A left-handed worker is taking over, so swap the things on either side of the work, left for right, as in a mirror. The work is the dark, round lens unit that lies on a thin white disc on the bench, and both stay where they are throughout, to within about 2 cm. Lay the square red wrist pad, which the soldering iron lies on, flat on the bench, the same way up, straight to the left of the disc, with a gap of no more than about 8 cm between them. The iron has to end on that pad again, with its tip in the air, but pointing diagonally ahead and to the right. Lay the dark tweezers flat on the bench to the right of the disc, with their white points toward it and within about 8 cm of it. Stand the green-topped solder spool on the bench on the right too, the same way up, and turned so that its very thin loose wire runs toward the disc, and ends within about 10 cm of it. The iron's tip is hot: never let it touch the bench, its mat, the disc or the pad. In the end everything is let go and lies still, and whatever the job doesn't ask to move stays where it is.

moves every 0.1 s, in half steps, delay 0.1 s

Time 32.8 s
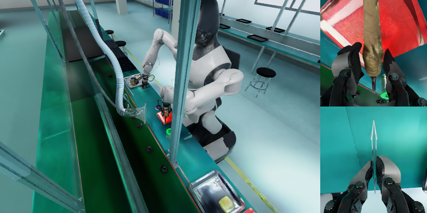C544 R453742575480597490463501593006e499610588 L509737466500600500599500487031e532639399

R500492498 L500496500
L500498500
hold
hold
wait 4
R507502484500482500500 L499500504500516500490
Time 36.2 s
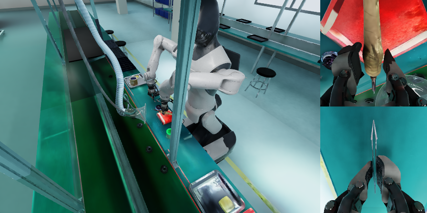C544 R476746533511597481412501452006e498626589 L506739474499600500473500404031e525618422

R507518507502502498525 L502514500500500500525e500526490
R505508507502498500525 L500506498500500500525e499518486
R498502502500500502517 L502502500500500498520
L500502500500500500505
hold
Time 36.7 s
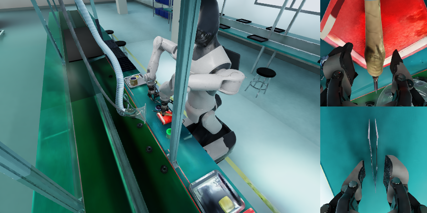C544 R477749533512597480412501453030e498628589 L506741474499600500473500404054e525622421

hold
hold
R500478500 L500480500
R500454500 L500460500
R495436470490508502510 L498450500
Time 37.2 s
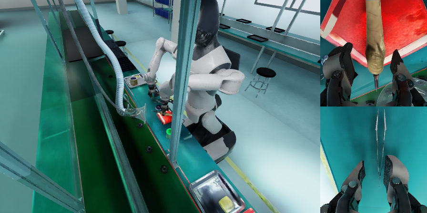C544 R478748536513598485413504451030e503631592 L506740474499600500472500404055e525621420

R498428478494504503510 L498450498e504478475
R509424480496502501517 L498450498500500500505e504482475
R509422480498502500512e520482511 L498450502502500500505
R504456489498500500507e503480506 L498470502
R504490497 L498490500
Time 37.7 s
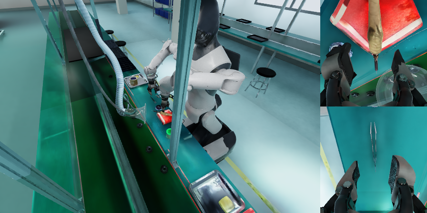C544 R478729530512597480411501454049e519639598 L506727474499600500472500404059e526614415

hold
hold
hold
R508498476502494502500 L515496473500494500500
R516498452502488502500 L532494450500488500500
R524496443500482500506 L538494440500486498500
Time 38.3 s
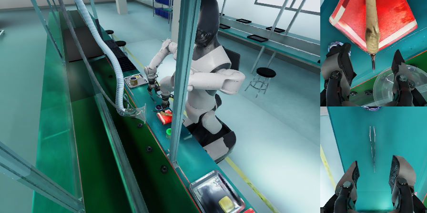C544 R479728527511597481412501452050e515637597 L508726470499600500475500403059e527613412

R520496443500480500506 L540492442500488498500
R522498441502482500507 L538492440500488500500
R522498443502482502500 L538494440500486500500e521468458
R525498445502480502505 L540494440500486500500e522458465
R527498444502480500500 L537492436498488500500
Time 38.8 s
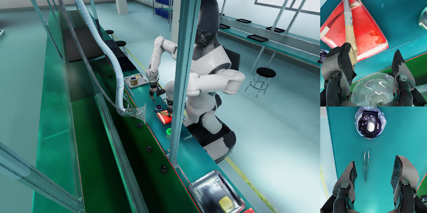C544 R483727513513598482419500442058e498629589 L517724457500600500487500401059e531610398

R524500443502480500505 L538494438500488500500
R522500443502482502500 L538494438500486500500
R522498443502482502506 L540494438500484500500e530460472
R522498443502482500500 L540494440500484500500e529452481
R520500443502482502505 L535494433498484498500
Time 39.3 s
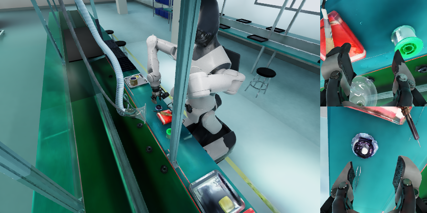C544 R489727497515598485429500430065e480621571 L528722441500600501501501400059e540602386

R520500442500482502500 L535496435500482498500
R520500442500482502505 L535498437502478498505
R520500442502484502500 L538498438504474497505e544476464
R520498442502484502505 L533498437502470498507e547474467
R520498442500482502500e480482412 L533498433499470496500
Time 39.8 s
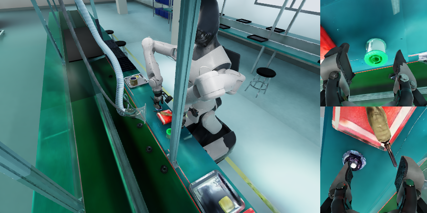C544 R494726482516598488440500420072e472620552 L537721425501600502520501402064e551596376

R520498442500482502505e486480411 L533500437504470497506
R516498442502482502500 L535500437504470497500
R518498440500484502506 L535498435501470496506
R520500440500484502500 L533498437501470496500
R522500441500484500505e505486418 L533500437504470497506
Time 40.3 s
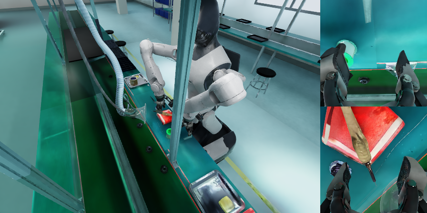C544 R499726468516598491450500413078e468617534 L545721410504600504543502410072e564593367

R520498440500484502500e509482417 L533500437504472497500
R516498442501482504505 L533498435502470498506
R518498440500482502500 L531498433502470498500
R522498439500484500505 L531500433502470498506
R522498439500484502500e523488427 L530500432502470498500
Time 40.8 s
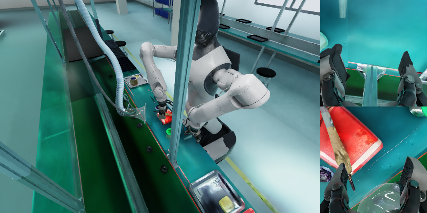C544 R504725452517598494465500406086e471616514 L554720393506599509567502426082e584590361

R522498439500484502505e529484426 L533498433502470498506
R518498440501484504500 L532498431502470498500
R518498440500486502505 L530500432502470498506
R522498441500484500500 L530500432502470498500
R514498463500490500500e528484454 L519500458500482498500
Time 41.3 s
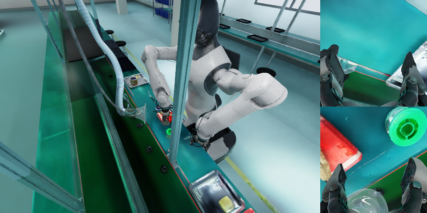C544 R508725438516599496476500403092e476615499 L562720379506599512583502444090e596589360

R512500467500492500500e533478455 L516500463500484498500
R504500467501490504500 L519498460502480498500
R506498464501490504500 L520500456500480498500
R506498479 L510500476500490500500
R507500481500496500507e522490476 L509500480500492500507
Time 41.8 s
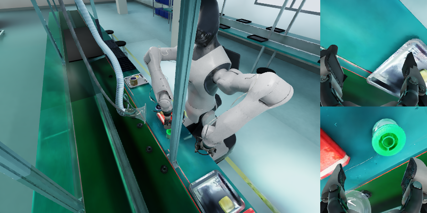C544 R512724428516599498486501401094e483613488 L567720368506599515592500460092e602588361

R507500481500496500507e524488473 L510500478500490500507
R501498482501496504500 L510500476500490500505
R501500486500496502500 L507500482500494500500
R502500487 L505500485500494500500
R504500489500496500500 L506500487500494500500
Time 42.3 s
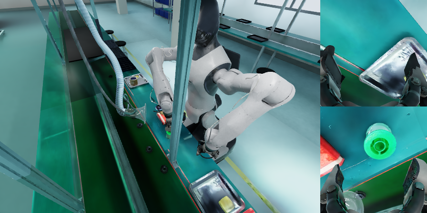C544 R513724424516599499489501401100e487612484 L569720364505599515594500466099e603588361

R506500489 L505500485500494500500
R504500489e514494485 L506500487502494498500
R503500491500498500500e514492487 L506500487
R497498494 L503500491
R496500499 L501500496
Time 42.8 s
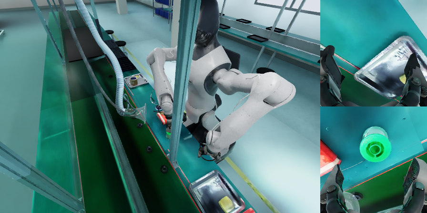C544 R515724422517599499491501400100e489612482 L570720361505598517596500470099e604588361

R498500500
hold
R500524498500498500494
R502548498500498500494
R504558501502500500494
R507554503
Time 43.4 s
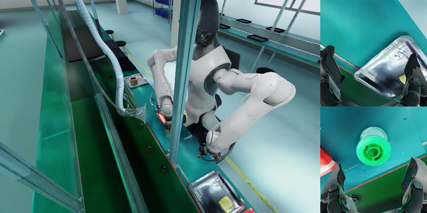C544 R514730421516599499492501400095e490616480 L571720361505598517596500471099e604588361

R504550501
R504546501
R502534502
R502522502e512506490
R502510500500500500460e510496490
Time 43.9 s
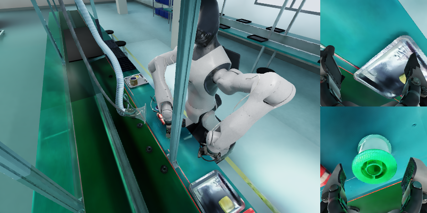C544 R515740421516599500492501400093e491624478 L571720361506598516596500471099e604588361

R498502500500500502460
R498500498500500500470
R498500500500500500480
R498500500500500500480
R498500500500500500480
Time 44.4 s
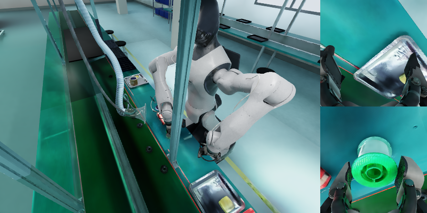C544 R515741421516599500492501400071e492623477 L571720361506598516596500471099e604588361

R493482495
R486464492
R479442484
R476430480
R483414485
R494402491
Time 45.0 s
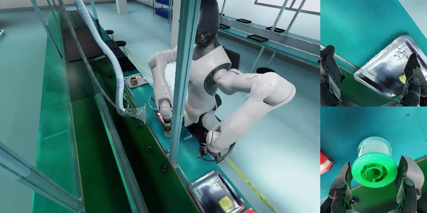C544 R511730420516599501492502400071e491617479 L571720361506598516596500471099e604588361

R499434494
R497474494
R498496498
R502496498
R499496496
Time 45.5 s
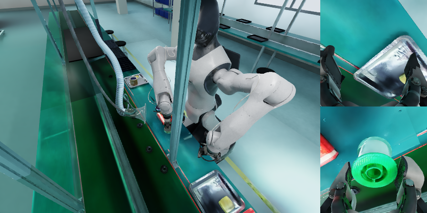C544 R511720419516599500492502400071e491609481 L571720361506598516596500471099e604588361

R499496496
R499496496
R500496498
R500498498
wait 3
R491500528500516500490
R480500557500532500490
R480500548502520502490
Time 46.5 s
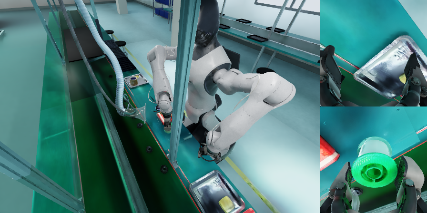C544 R510720422517599498484500401071e489607483 L571720361506598516596500471099e604588361

R478500547502520502490
R478500557500532500490e467486551
R479502551502520502490e473492540
R482500548502522500490
R480500558500532500490
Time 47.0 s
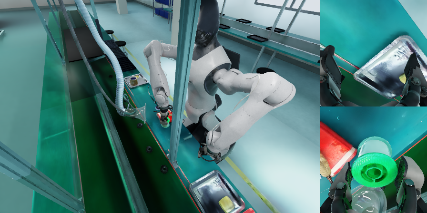C544 R505720433515599496466501406071e484603492 L571720361506598516596500471099e604588361

R481502550502520500490
R483500550502522500490
R478500559500532500490
R483502550502520500490
R485500550502522500490
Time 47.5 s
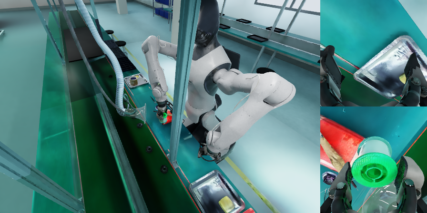C544 R501720447514599491443501418071e479599503 L571720361506598516596500471099e604588361

R480500558500532500490
R485502550502520500490e482502548
R485500550502522500490e483504552
R482500558500532498490
R489502549502522498490
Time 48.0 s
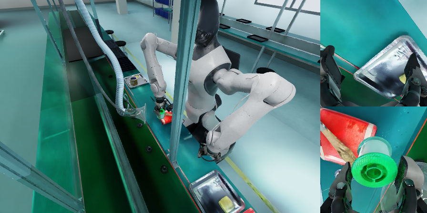C544 R496720458511599488426500433071e476599514 L571720361506598516596500471099e604588361

R487502549502522500490
R478500561502532500490
R487500549502522498490
R486500547502522500490
R480500558500530500490
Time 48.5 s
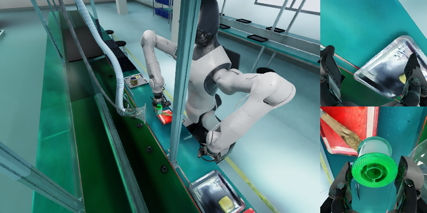C544 R492720470509599487414501449071e474598525 L571720361506598516596500470099e604588361

R489502549502522500490e497506553
R488502547502524498490e500508557
R482502558500532498490
R486502545502522498490
R487502543500522498490
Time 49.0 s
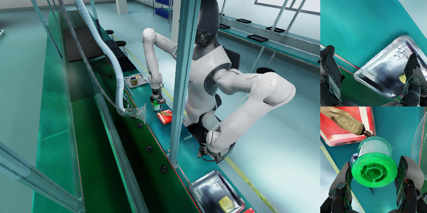C544 R487720482505599485404500472071e474598540 L571720361506598516596500470099e604588361

R478502557500532500490
R486504545502522500490
R487504543502522498490
R478504557500532498490
R468506569500538500490e527520584
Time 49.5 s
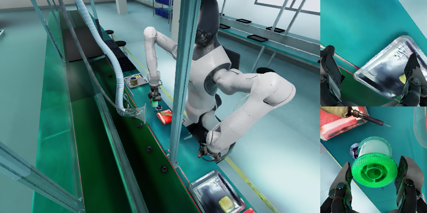C544 R482721494502599484400501495071e477599553 L571720361506598516596500470099e604588361

R469506567500538500490e531524584
R471508562500538498490
R467510563500538498490
R460510562500538500490
R460510562500538500490
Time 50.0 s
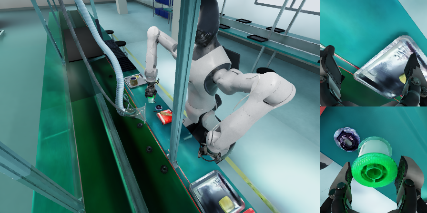C544 R474723509497599484403501525071e484603570 L571720361506598516596500470099e604588361

R478506536500524498490
R476506535500524498490e522520533
R468510546500530500490e527524538
R476508537500522500490
R478508535500522500490
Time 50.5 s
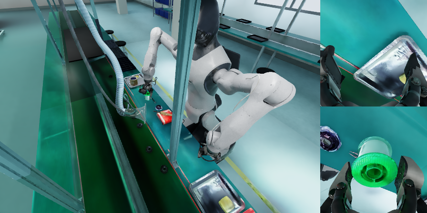C544 R465725522492599486414501551071e491607580 L571720361506598516596500470099e604588361

R470510548500532498490
R475508539502522500490
R472506536500522500490
R468510546500532500490
R474508537502522502490
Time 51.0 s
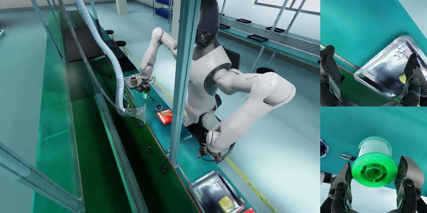C544 R459727531490599487428502570071e494609584 L571720361506598516596500470099e604588361

R476506535500520500490
R470510546498530498490
R473508540502522500490
R472506538502522500490
R468510546500530500490
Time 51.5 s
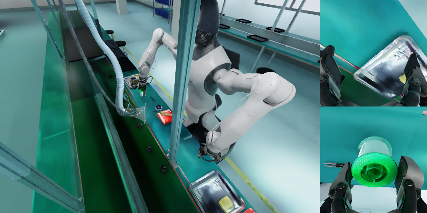C544 R452729541487599490443501582071e496611586 L571720361506598516596500470099e604588361

R475508539502522502490
R476508537500522500490e510518510
R470510546498532498490
R473508540500522500490
R474506537500522500490
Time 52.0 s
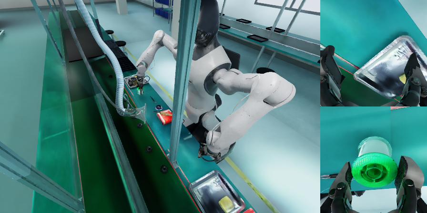C544 R444731552485599493466501594071e498616588 L571720361506598516596500470099e604588361

R470510546500530498490
R472506538502522500490
R475506531500520500490
R476510535500524500490
R475510539502524500490
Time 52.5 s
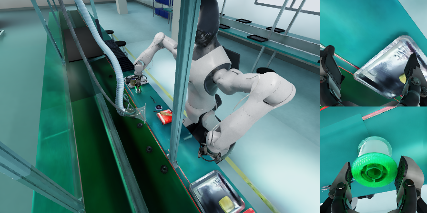C544 R438733560485599496487502599071e500622590 L571720361506598516596500470099e604588361

R486516523500514498490
R490524512498510500490
R496526509498510500490
R496518499496508499490
R495510495
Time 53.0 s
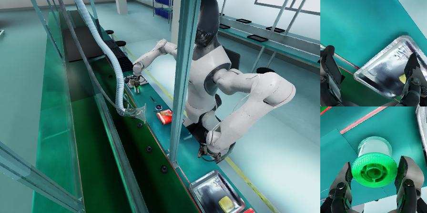C544 R434738567485599499498500600071e505637592 L571720361506598516596500470099e604588361

R495510497
R502512498
R502512498
R502512498
R500512498
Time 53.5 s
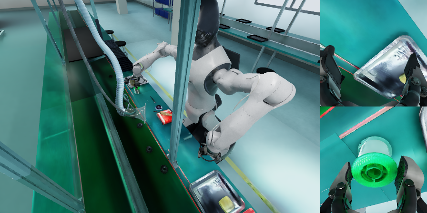C544 R433741566484599499500501600071e506642592 L571720361506598516596500470099e604588361

R500506498
R502506498
R506506499
R506506499
R506506499
R506506499
R506506499
R506506499
R506506499
R506506499
R504506499
R504506499
R506506499
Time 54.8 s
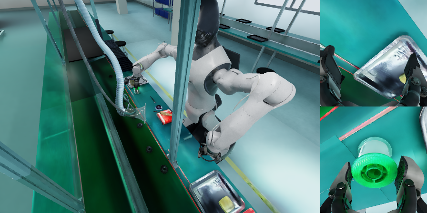C544 R433741566484599499500501600071e506644592 L571720361506598516596500470099e604588361

R506506499500500500525
R506506499500500500525
R508504499500498498520
R506502499500498498505
R504502501
